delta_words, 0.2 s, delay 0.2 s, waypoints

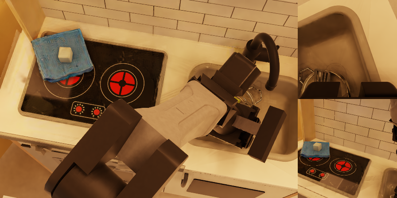R 149 804 245, 46 89 -1, -44 22 -87, 4. Camera 780, 0 94 35, 100 0 0

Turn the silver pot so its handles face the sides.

R up 1 away 7 cw 16 tipright 1 close 4
